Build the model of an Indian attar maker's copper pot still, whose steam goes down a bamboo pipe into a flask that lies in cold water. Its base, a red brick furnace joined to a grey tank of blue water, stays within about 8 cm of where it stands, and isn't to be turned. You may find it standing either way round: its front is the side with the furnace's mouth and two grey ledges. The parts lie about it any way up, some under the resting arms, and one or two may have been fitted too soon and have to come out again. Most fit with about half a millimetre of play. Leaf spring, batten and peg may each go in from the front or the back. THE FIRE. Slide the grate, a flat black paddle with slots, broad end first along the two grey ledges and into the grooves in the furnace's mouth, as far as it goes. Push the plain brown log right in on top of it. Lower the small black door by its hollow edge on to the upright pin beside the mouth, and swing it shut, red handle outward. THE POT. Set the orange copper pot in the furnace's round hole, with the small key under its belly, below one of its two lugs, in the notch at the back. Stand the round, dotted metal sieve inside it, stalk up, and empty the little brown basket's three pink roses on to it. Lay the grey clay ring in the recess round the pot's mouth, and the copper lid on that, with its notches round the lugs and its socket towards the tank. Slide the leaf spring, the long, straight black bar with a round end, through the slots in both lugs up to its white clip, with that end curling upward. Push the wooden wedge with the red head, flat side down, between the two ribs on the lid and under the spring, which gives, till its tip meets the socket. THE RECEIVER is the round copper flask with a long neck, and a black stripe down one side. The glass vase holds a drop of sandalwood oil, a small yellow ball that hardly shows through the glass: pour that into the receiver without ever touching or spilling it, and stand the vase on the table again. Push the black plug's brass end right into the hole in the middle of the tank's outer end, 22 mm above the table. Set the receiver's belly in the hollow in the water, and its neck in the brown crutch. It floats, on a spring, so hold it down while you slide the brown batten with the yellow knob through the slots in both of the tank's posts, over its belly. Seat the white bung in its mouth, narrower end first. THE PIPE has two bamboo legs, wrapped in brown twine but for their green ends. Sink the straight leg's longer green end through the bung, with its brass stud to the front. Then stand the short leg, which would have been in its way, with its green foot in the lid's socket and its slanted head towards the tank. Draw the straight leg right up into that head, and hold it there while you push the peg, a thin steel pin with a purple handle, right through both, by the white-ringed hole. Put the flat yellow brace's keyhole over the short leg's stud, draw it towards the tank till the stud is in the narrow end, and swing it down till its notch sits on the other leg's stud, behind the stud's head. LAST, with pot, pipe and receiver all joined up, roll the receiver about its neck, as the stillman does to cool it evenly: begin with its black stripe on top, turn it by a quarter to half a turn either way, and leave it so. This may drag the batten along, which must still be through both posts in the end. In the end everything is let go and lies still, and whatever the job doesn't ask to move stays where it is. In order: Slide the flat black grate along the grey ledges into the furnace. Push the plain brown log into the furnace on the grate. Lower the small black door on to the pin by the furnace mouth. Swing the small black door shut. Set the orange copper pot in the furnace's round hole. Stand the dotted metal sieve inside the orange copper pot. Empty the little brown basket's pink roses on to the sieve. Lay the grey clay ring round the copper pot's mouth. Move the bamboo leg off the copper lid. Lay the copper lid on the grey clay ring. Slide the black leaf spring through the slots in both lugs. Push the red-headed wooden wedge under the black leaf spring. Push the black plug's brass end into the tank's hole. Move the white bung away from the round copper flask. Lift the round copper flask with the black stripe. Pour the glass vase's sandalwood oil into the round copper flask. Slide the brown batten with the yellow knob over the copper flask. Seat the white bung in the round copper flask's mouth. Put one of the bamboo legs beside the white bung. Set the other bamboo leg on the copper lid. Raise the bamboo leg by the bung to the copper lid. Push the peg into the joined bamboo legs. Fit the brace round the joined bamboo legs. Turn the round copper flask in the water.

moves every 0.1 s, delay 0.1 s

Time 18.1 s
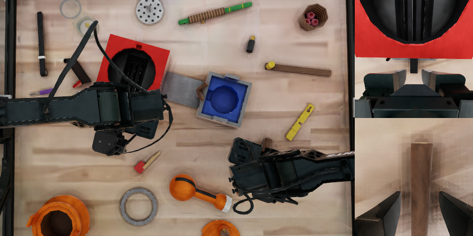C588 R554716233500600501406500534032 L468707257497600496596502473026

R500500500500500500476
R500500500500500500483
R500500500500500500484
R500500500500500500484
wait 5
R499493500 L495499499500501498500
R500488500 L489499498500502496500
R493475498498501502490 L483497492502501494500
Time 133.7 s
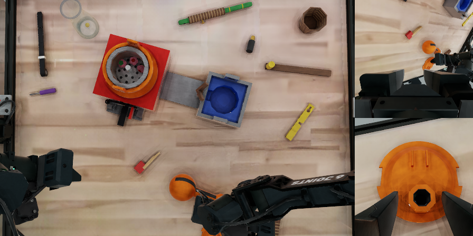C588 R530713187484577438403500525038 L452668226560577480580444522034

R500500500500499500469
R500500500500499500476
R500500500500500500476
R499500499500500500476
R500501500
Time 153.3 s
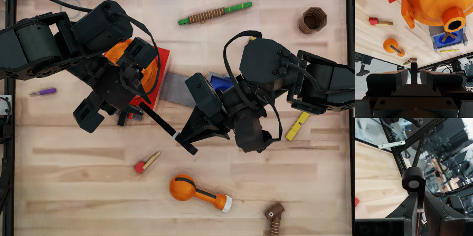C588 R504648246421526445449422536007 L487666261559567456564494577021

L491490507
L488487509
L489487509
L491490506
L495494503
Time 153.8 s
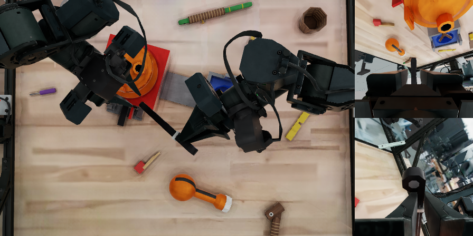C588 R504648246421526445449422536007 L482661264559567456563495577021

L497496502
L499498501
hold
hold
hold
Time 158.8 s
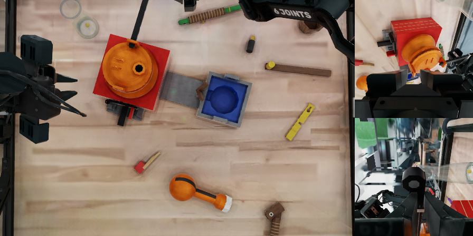C588 R487679325400500493500600500007 L452668271560577521516462591021

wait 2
R498500494499500500508
R496499489
R494501482
R494500480
R494501478
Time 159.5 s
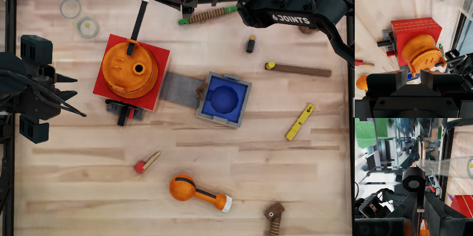C588 R486679321400500492500600499007 L452668271560577521516462591021

R494501478
R493500479
R493500479
R493501478
R494500478
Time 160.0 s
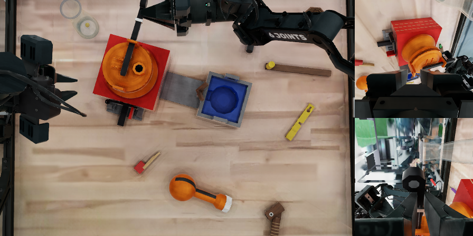C588 R483679310400500492500600499007 L452668271560577521516462591021

R494500480
R494501481
R496501488
R498501492
R499500497
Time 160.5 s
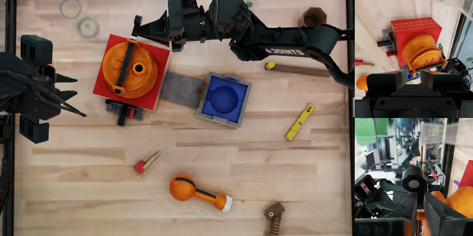C588 R480679301400500492500600500007 L452668271560577521516462591021

hold
hold
hold
R500501499500500500514
R500501500500500500511
R500500500500500500507
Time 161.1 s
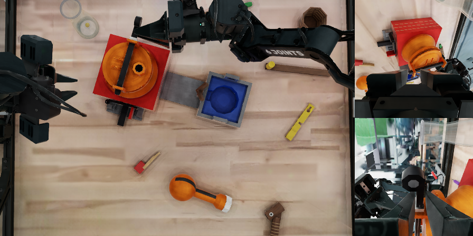C588 R480679301400500492500600500014 L452668271560577521516462591021

hold
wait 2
R506500500
R512501501
R517502501
R519500501
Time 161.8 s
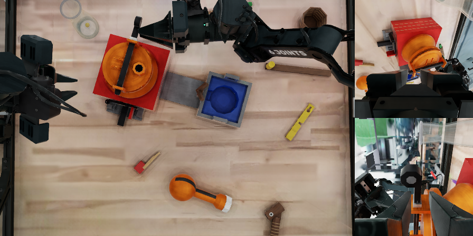C588 R483680301400500493500600500018 L452668271560577521516462591021

R514500500
R508501499
R503500500
hold
hold
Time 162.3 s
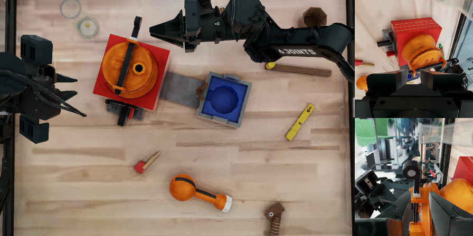C588 R488680301400500493500600500018 L452668271560577521516462591021

hold
R505496500 L504503499499500501500
R509493500500501499500 L508506497497502503500
R521488502500505495500 L517510486494507505510
R530484502501508492500 L524513477492512506510
R545485501503512486500 L527515460490520507514
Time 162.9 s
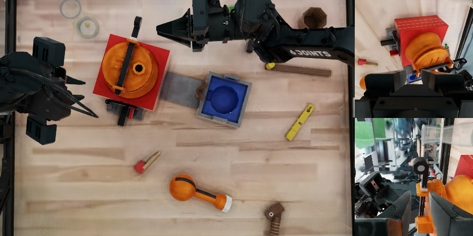C588 R493676301400504496504600500018 L456671268557581514523468592027

R556489501504515481500 L528514450490525507509
R563495498505515477500 L525517443490526507511
R564499497505514476500 L521521442490525507507
R565500496505513475500 L516528452492519506500
R565502495505511474500 L513534461493514505500
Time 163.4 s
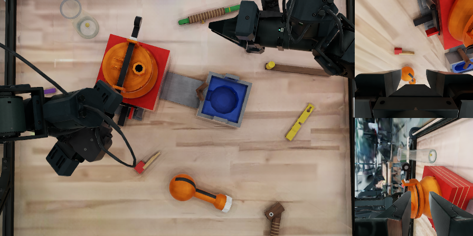C588 R522670301409537521538592504018 L469680244545586478560489579044

R565500493505509474500 L510544473495507504500
R565499493504508474500 L509549480496503503500
R560497492504506476500 L506545487497501503500
R555497492503505478500 L505538491
R543496492502503482500 L504526494
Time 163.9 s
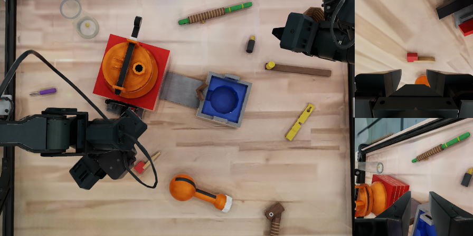C588 R554669298436568536574567503018 L474701233538587467568498573044

R535496493501502486500 L503520495
R525497495501501490500 L502512497
R519498496501500493500 L501508498
R511498497501500496500 L500504499
R507499498500501497500
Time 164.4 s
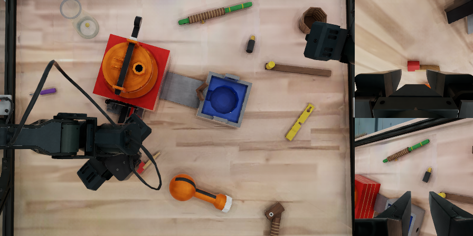C588 R568667295452578539586551503018 L475709231538587467568498573044

R503500500
hold
hold
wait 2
L503505498
L505510496
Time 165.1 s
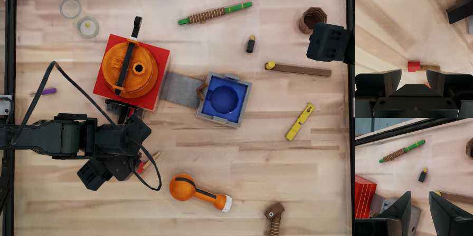C588 R569667295453579539587550503018 L475709231537587467568498573044

L507514494
L508515493
L506511495
L503507497
L501503499499501500460
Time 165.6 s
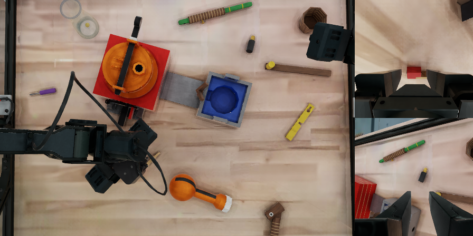C588 R569667295453579539587549503018 L478715228537587467568498573044

L501501500500501500460
L500500500500500500468
L499500499500500500475
L500500500500500500475
L500499500500500500475
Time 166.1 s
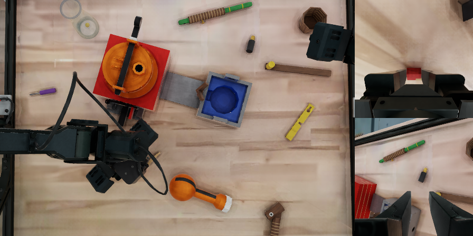C588 R569667295453579539587550503018 L478716228537587467569498573025

hold
hold
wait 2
R494500500501496500500 L500495499
R487500500502493499500 L500490500
R471498501505486498500 L501478504502501499490
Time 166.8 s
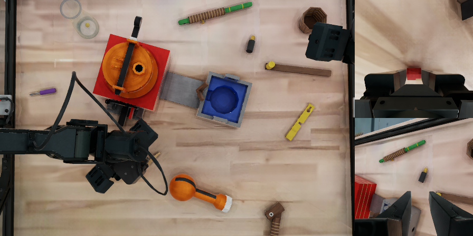C588 R568667295453579538587549505018 L478715228537587467569498573025

R458497500508479497500 L501469506505502498490
R444498498511473497500 L501455517514506494490
R435498496513470497500 L498449526522509492490
R430499494513470497500 L492446535529512492490
R430499493514471497500 L488448540532513493490
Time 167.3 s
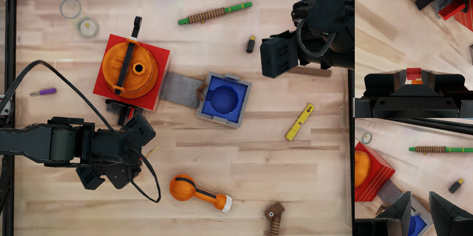C588 R543667294443577529578540548018 L478695236541589482575478563025

R430500493514473498500 L484452544535514496490
R430500492515473499500 L481455546537515497490
R432501492514475499500 L479461551540515501490
R435502492514477499500 L479465552542515504490
R446502493512482500500 L480474555544513509490
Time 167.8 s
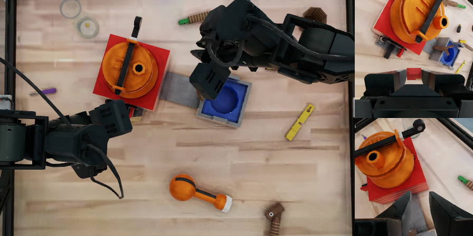C588 R508668290434573518547522585018 L469672258545585527585450516025

R456502494510485500500 L480481556544511513490
R469502496507490500500 L481492553542508518490
R477502497505492500500 L481499549539505519490
R487502497503495500500 L483508538531502518490
R492501499502497500500 L485514529524500516490
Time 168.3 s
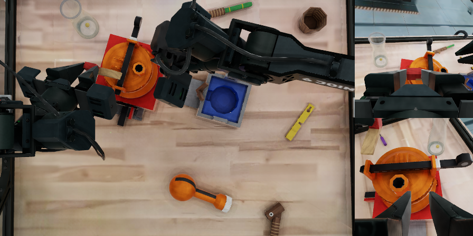C588 R490670287431571513528510595018 L459667283533561573595481474025

R496500499 L491517517515500511490
R498499500 L496518509508500507490
L499513503503500503490
L500509501
L500504500
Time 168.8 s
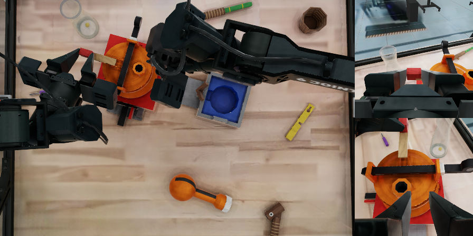C588 R489670287431571513526509596018 L456673289525550583596499472025

hold
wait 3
L501499500
L501500500499500499490
L502501500
L502505500
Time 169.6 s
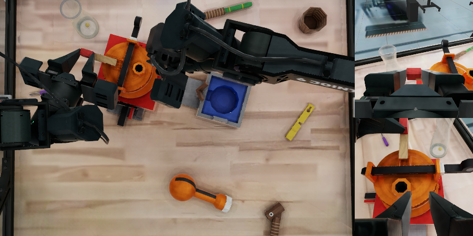C588 R489670287431571513526509596018 L456674289525550583596499471025

L502506500
L502506499
L505504498
L507502498
L508500497
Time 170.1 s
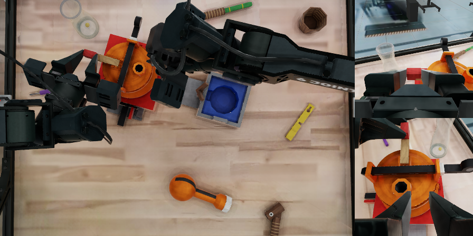C588 R489670287431571513526509596018 L458676289525549583596498472025

L508501497
L509501496
L510501496
L511500496
L511501496
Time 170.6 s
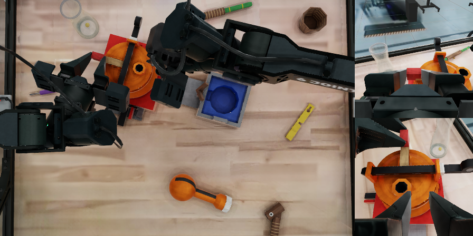C588 R489670287431571513526509596018 L462676288525549583596499472025

L509501497
L507501498
L504500498
L502501499
L502500499
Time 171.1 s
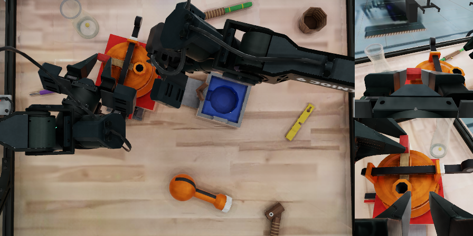C588 R489670287431571513526509596018 L465676287524549584596500472025

hold
hold
L502501499
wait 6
L502500500499499501490
L502500499499499502490
L502500499
hold
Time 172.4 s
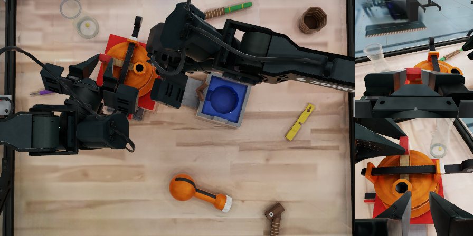C588 R489670287431571513526509596018 L465676287523550583596500473025

hold
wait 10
L500500500500500501514
L500500500500500501511
L500501499500500500509
hold
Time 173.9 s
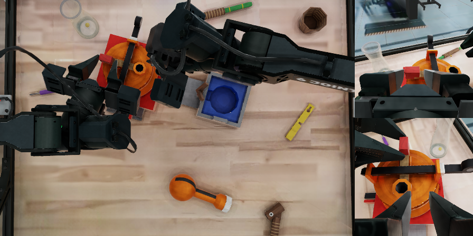C588 R489670287431571513526509596018 L466676287523551582596501472035

hold
hold
L498497495
L497494490
L496491486
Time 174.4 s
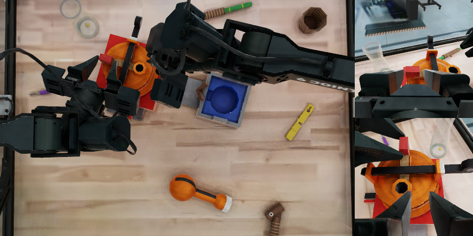C588 R489670287431571513526509596018 L466676286523551583596501473035

L495490486
L497492489
L498496493
L499498497
hold
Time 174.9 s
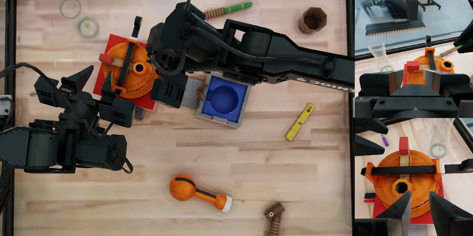C588 R489670287431571513526509596018 L464672280523551583596501473035

hold
hold
R504496500499501500500
R508493500498502499500
R518499504493508496500
R526505507488513494500
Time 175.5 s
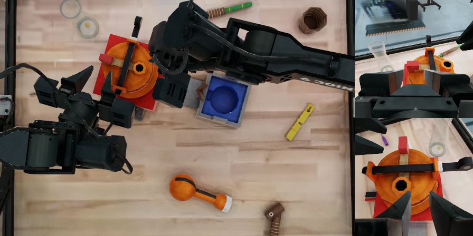C588 R491669287432572513529510595018 L464672280523551583596501473035

R537516512482521490507
R544525514479526487507
R548530515478531486510
R549530515478533486507
R550529515479534486510
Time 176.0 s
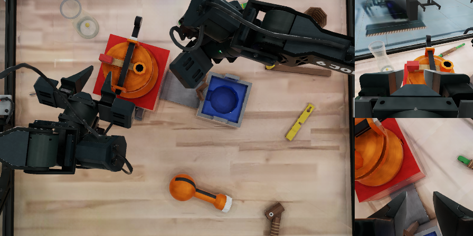C588 R511679294453588512568527568028 L464672280523551583596501473035

R551530514480536485506
R550529514481537485500
R550529513482538485500
R545530510485535486500
R541529508487532487500
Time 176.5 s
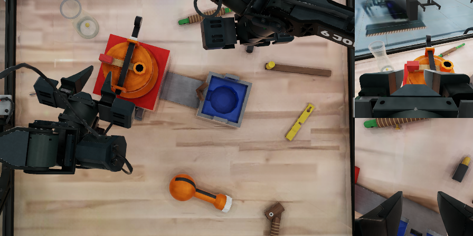C588 R536693301483599502598517505035 L464672280523551583596501473035

R529527505491523490500
R521527503494517493500
R510522500497509496500
R505519499498504498500
R502511500
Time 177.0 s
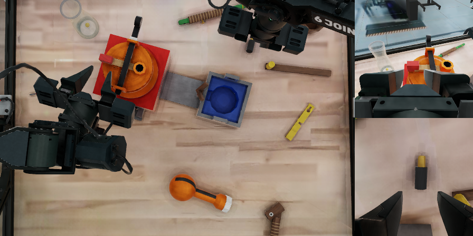C588 R548705303496600493596502472035 L464672280523551583596501473035

R501508499
R500503500
R501502499
hold
hold
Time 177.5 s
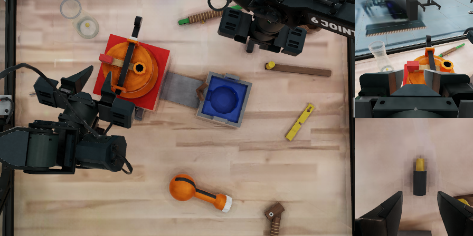C588 R548708302496600493596502472035 L464672280523551583596501473035

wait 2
R500505499
R500512498500501499500
R500516498
R500518498
R499513500
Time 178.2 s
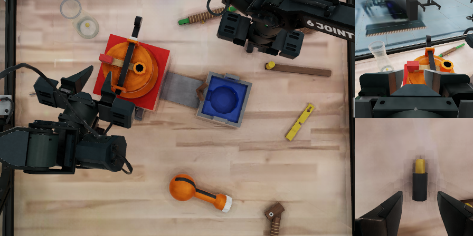C588 R548713302497600493596501471035 L464672280523551583596501473035

R499508500
R500504500500500500465
R500502500500500500465
R501500501500500500478
R501500500500500500486
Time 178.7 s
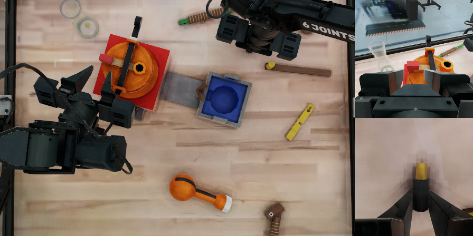C588 R548716302497600493596501471015 L464672280523551583596501473035

R500500500500500500486
R500500500500500500486
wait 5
R500495500
R500490500
R500481497498499500490
R501475494497497500490
R503482483495491502490
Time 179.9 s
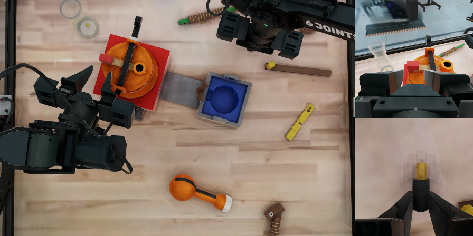C588 R548711301497600492596501472015 L464672280523551583596501473035

R504491472492486504490
R508498457493475506490
R512498448497466508490
R513499449504458509490
R512500456509456509490
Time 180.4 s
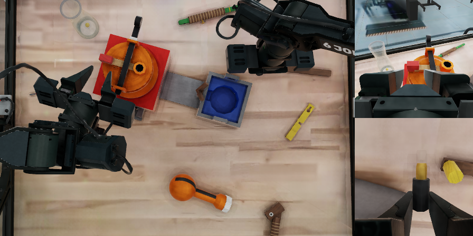C588 R552707283494598481599508511015 L464672280523551583596501473035

R510503463512455508490
R509506468514455508490
R506508475514457507490
R503509478514460506490
R500509484512467505490
